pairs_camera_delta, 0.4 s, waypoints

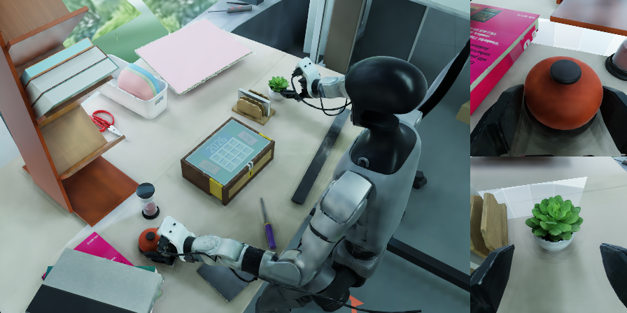R 178 -217 1426, -60 -13 79, 72 -53 45, 80. L -204 208 1119, -88 -2 48, 34 -72 60, 64. Camera 1012, 0 -65 -76

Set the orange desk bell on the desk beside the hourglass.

R: position x=+0 y=+0 z=+0 grip=+1 | L: position x=+1 y=+9 z=+7 rotation rx=-0.5 ry=-0.1 rz=+0.2 grip=-41
